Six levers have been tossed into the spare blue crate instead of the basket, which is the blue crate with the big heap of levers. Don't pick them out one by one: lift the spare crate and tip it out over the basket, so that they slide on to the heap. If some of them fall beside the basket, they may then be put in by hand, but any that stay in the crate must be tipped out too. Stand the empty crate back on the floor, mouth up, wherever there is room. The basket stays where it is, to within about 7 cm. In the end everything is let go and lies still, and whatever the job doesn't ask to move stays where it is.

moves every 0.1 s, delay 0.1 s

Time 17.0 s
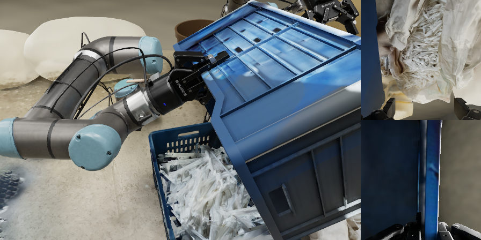C542 R523555356585450516449414502016 L609565398537564433592485536088

R453524481508502481484
R467517489505501487484
R479511493503501492490
R488506496502500496490
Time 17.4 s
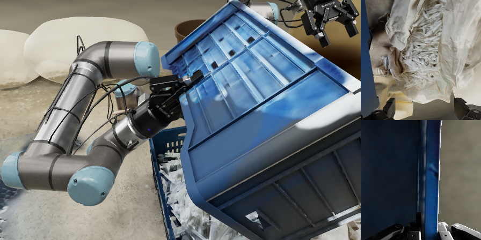C542 R512561350576435510435424496016 L609565398537564433592485536088

R493504497
R496502497
R498502497
R498501498
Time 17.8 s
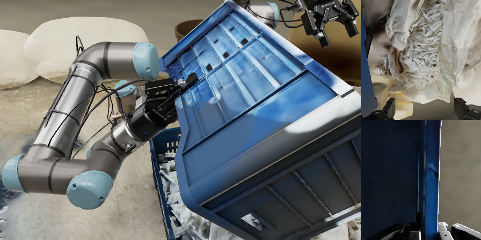C542 R510562350574434509434425496016 L609565398537564433592485536088

R499501498
hold
hold
hold
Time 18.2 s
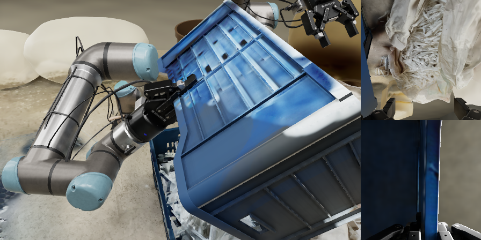C542 R509562349574433509433426495016 L609565398537564433592485536088

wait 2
R499499501499501502490
R497498502499501504490
R490496504499502511490
R485493508498503517490
R475490511498504526490
R467488514498506532490
